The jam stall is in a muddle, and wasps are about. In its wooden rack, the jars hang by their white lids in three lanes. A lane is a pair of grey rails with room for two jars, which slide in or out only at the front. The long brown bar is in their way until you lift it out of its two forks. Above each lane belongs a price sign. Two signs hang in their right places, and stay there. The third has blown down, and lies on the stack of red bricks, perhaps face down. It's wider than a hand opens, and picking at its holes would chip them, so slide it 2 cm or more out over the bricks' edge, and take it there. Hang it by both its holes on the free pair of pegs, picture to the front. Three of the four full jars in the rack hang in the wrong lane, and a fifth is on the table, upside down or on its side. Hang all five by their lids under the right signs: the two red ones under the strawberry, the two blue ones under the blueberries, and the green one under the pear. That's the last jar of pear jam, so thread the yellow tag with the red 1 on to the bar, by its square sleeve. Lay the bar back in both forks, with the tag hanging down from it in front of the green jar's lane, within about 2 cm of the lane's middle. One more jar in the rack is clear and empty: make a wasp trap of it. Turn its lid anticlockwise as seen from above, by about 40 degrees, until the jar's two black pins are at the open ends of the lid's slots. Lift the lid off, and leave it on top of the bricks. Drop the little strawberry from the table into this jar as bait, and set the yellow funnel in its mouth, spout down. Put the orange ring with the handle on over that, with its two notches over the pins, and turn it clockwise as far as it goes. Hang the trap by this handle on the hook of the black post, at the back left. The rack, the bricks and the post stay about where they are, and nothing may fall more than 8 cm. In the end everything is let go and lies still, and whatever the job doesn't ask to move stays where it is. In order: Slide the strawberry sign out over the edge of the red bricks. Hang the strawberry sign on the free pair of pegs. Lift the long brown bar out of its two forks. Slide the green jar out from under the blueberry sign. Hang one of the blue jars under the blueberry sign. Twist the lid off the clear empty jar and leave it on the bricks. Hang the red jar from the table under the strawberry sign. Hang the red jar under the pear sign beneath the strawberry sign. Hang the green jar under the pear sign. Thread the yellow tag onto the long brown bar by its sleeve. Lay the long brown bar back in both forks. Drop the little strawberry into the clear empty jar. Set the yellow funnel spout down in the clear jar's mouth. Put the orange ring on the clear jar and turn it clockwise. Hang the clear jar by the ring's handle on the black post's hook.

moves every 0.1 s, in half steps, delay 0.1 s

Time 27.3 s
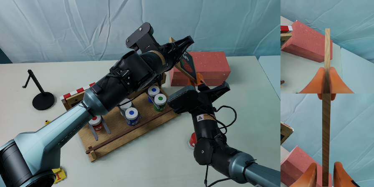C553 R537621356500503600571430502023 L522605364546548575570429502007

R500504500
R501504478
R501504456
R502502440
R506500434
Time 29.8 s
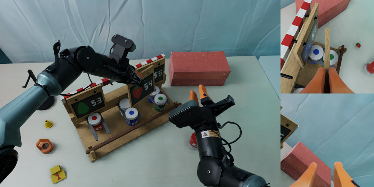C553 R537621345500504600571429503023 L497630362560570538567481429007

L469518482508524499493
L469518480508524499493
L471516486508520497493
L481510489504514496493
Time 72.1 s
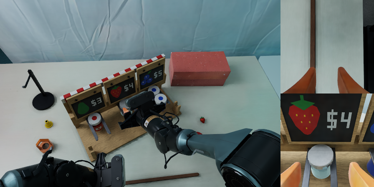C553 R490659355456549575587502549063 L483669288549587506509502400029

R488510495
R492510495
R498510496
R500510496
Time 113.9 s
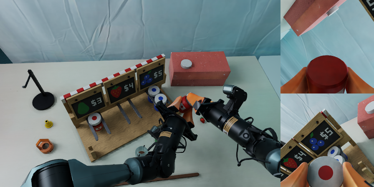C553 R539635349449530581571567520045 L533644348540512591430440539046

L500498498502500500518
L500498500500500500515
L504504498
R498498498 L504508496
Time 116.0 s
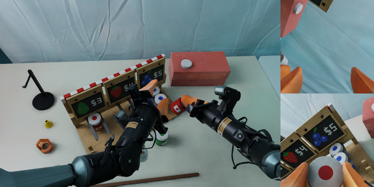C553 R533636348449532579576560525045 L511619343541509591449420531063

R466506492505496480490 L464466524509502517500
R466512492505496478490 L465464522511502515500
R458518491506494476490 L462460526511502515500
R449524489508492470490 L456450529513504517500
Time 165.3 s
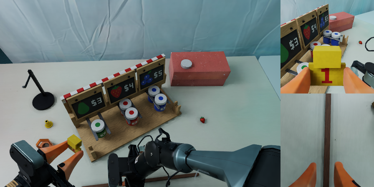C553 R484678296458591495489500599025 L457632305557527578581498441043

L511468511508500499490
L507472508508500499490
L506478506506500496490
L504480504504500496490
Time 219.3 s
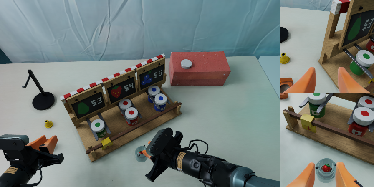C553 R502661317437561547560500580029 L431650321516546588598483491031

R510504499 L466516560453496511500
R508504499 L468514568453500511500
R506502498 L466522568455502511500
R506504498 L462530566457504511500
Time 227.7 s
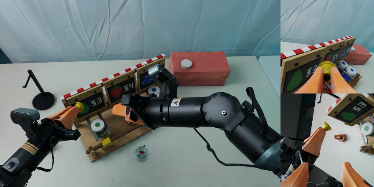C553 R485607318417549527554583512045 L454624331543512589585462464013

R479424515475502544500 L555376480538518464490
R483426519475504544500 L554376473536520464490
R489442519480504535500 L544400475530516472490
R493456516486502525500 L531426482521512477490
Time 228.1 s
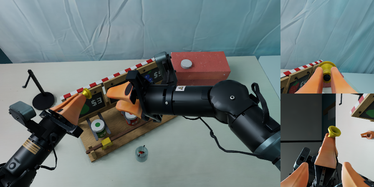C553 R483597321409532525533595497045 L463605328552485584573456447013

R495470512491500517500 L523450485515508485490
R495478508493500512500 L517462491511506489490
R496480506495498510500 L512470493509506491490
R496482504495498508500 L510474495507504490490
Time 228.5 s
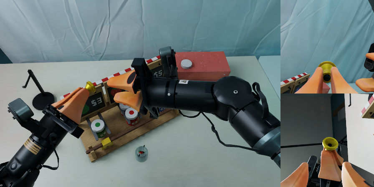C553 R483593324407525526523597490045 L467597325554473580567456440013

R496484502498498506500 L508482497505504492490
R496486502498498506500 L508482497504504494490
R496484504495498508500 L508482497504504494490
R496484506495500508500 L510480495504504494490
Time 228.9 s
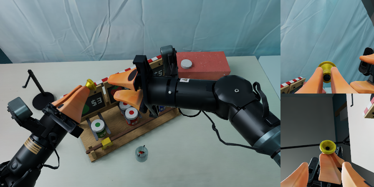C553 R483592325406523527521597488045 L468595324554470578564455438013

R496484506495500508500 L510480495504504494490
R496486504498498506500 L508484497504504496490
R496488502 L506490498
R496490502 L504494498
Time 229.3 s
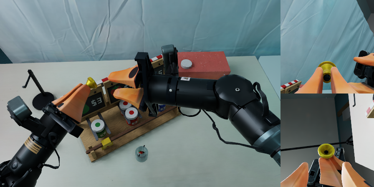C553 R483591325406521527518597486045 L468592324555467577562455436013

R494492500 L504494498
R494492500 L504496498
R496492498 L504496500
R498496498 L504496498
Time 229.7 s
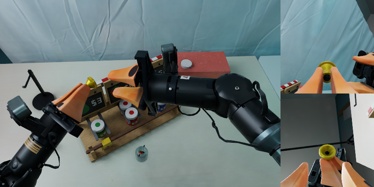C553 R483590326406521527517597486045 L469592324555467577562455436013

L502496500
hold
hold
hold
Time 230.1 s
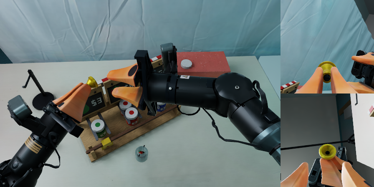C553 R482590325406520526517597486045 L469592324555466576561455435013

hold
R484506507
R469510512
R471510512
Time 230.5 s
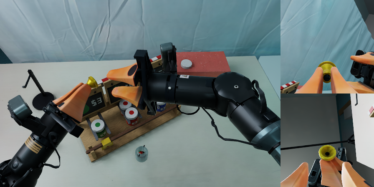C553 R481590326405520525517598486045 L469592324556466576561455435013

R473508512
R475506510
R475504510
R477504509
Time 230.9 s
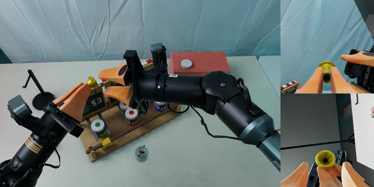C553 R477592327405520525517597486045 L469592324556466576561455435013

R480502507
R482502507
R482502507
R482502507
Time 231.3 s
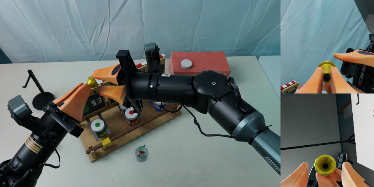C553 R474593328405520525517597486045 L469592324556466576561455435013

R488502505
R494500504
hold
hold
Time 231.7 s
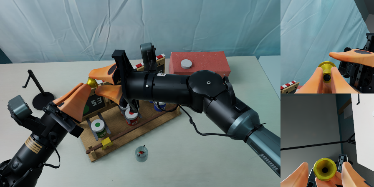C553 R472593329405520525517597486045 L469592324556466576561455435013

hold
R498500502500502500460
R498500502500502500460
R498500500500500500469
R498500500500500500472
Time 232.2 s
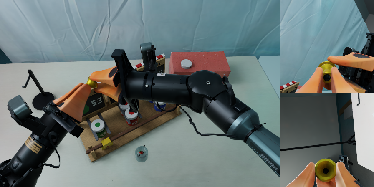C553 R472593329405520525517597486029 L469592324555466576561455435013

R500500500500500500472
R500500500500500500472
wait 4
L500500498500500500518
L500500500500500500518
L500500500500498500514
hold
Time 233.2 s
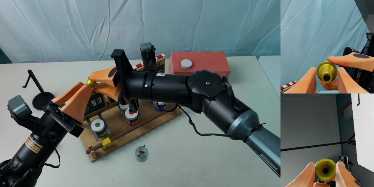C553 R472593329406520526517597486029 L469592324555466576561455435029

hold
hold
hold
L489506487
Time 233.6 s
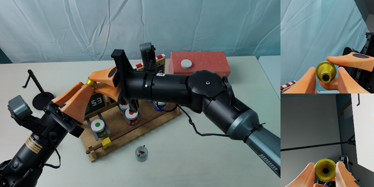C553 R472593329406520526517597486029 L469592324555466576561455435030

L480514475
L472520462
L469522458
R502514500504502496490 L478516471
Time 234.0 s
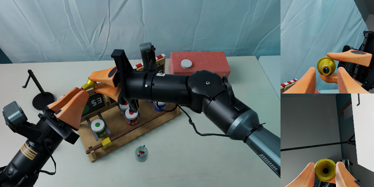C553 R472593329406520526517597486029 L467593320555466576562455435030

R504530500509506491490 L487508483
R508560499513510481490 L495504492
R512582495518512473490 L494504494
R514568493516510475490 L494506496
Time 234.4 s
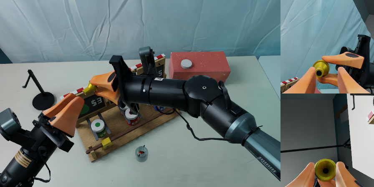C553 R472598329408525529522597489029 L465594318555466576562455435030

R518568493518508473490 L496506496
R521574489520508471490 L496504498
R523572489518506473490
R525576490518506471490
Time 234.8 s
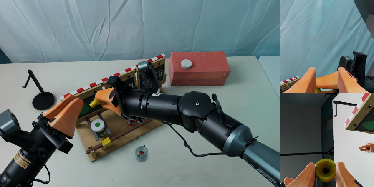C553 R473610328413535536536593496029 L465595317555466576562455435030

R527580486520506469490
R527572488518506471490
R529576484518504469490
R531576482518504467490
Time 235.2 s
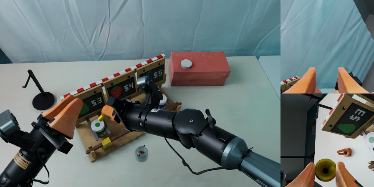C553 R476622326421544542550587502029 L464595317555466576562455435030

R531570484518504469490
R533572482518502469490
R537574480520500467490
R535566482518500471490
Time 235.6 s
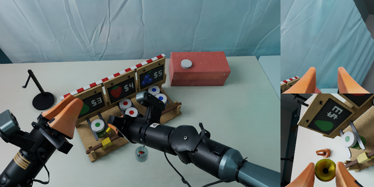C553 R480634323430553547564576509029 L464595317555466576562455435030

R539566480516502469490
R541570479518502467490
R539562480516502471490
R543562481518500469490
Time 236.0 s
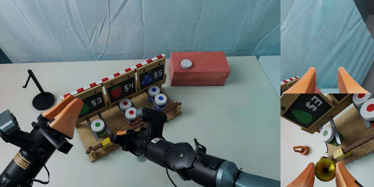C553 R485645320439560552576564515029 L464595317555466576562455435030

R547568479518498467490
R543558483516500471490
R547560481518498469490
R553560479522496465490
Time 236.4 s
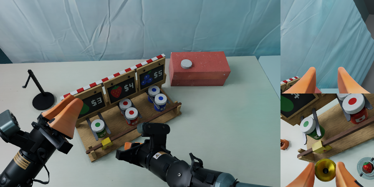C553 R491654316448564557584550521029 L464595317555466576562455435030

R545548485518498471490
R545542485522496471490
R543538485524494471490
R541534487522494475490
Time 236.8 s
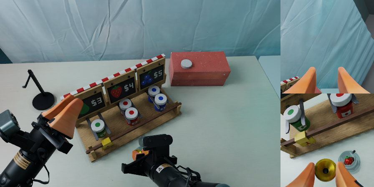C553 R497661313457565563590534527029 L464595317555466576562455435030

R539526488523494477490
R535520488523492481490
R535518490523492481490
R526512494519494487490
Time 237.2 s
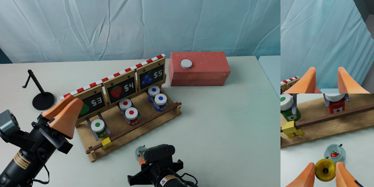C553 R501665310462562568592519534029 L464595317555466576562455435030

R522508493519494489490
R521504491521492489490
R523504491521490489490
R521502491521490491490
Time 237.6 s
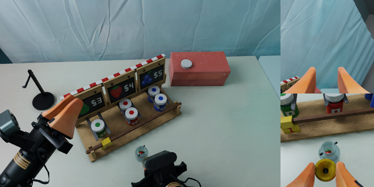C553 R504666309463558573591510540029 L464595317555466576562455435030

R519500491520490493490
R517498491520490493490
R512498495514492495490
R510500499508496497490
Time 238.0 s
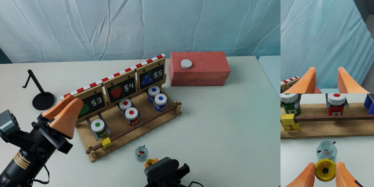C553 R505666307461552576589502545029 L464595317555466576562455435030

R510500501
R510502501
R510502503
R510502503
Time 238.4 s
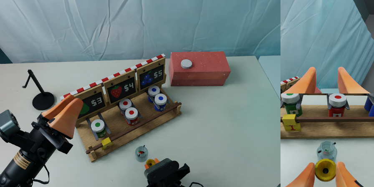C553 R505665307460551577589501546029 L464595317555466576562455435030

R508502503
R504500500
hold
hold
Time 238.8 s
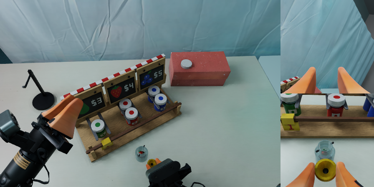C553 R506665307460550577589500546029 L464595317555466576562455435030

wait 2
R493500516
R484500529
R473500542
R461500546
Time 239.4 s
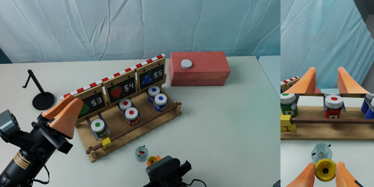C553 R506666310461550578589498546029 L464595317555466576562455435030

R457498549498498504490
R459498547
R468498534
R474506526
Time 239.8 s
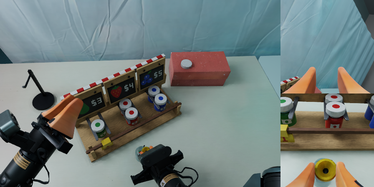C553 R501666317461549577589499546029 L464595317555466576562455435030

R479512523
R483510517
R485510511
R488512507
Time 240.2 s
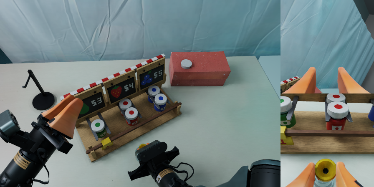C553 R499668320460550577588499547029 L464595317555466576562455435030

R492514505
R492510507
R492510507
R494512506
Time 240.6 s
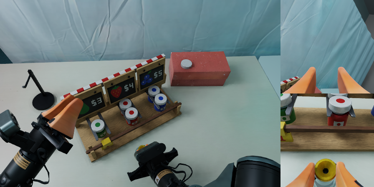C553 R499671320460551576588499547029 L464595317555466576562455435030

R494508506
R496502506
R496500504
R496500504
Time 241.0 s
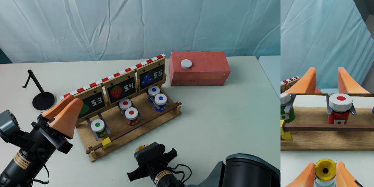C553 R499673321460550577588499547029 L464595317555466576562455435030

R496498504
R498498504
R498498504
R496498504
R496498502
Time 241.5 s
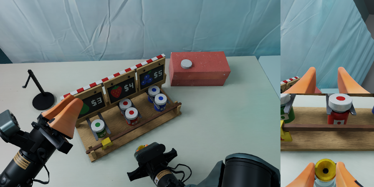C553 R499673321460550577589499547029 L464595317555466576562455435030

hold
hold
hold
R500500500500500500514
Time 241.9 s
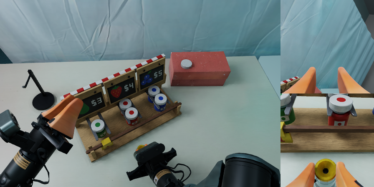C553 R498672321460550577589500547029 L464595317555466576562455435030

R500500500500500500513
R500500500500500500511
hold
hold
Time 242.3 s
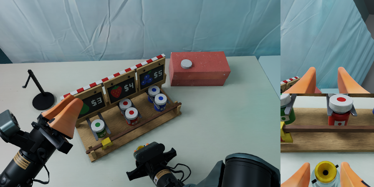C553 R498672321460550577589500547040 L464595317555466576562455435030

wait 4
R509484485
R518468467
R497462450494492506521
R476468442485486509521
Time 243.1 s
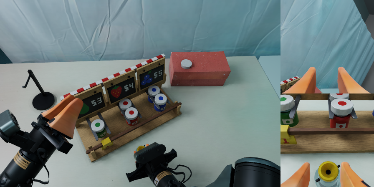C553 R498669319458549576588502547045 L464595317555466576562455435030

R467478450483484509511
R449486459483480509500
R430490465481478513500
R422490469481478515500
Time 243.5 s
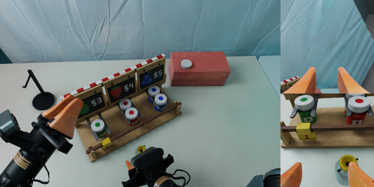C553 R492666311450554568584511553061 L464595317555466576562455435030

R418490469481476515500
R416490469479476513500
R420494471479476509500
R420496471480474505500
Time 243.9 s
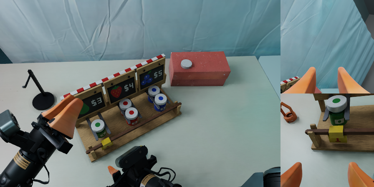C553 R478664306437556554575525561061 L464595317555466576562455435030

R420496471480472503500
R420496471480472501500
R419498481484474495500
R418500493487476489500
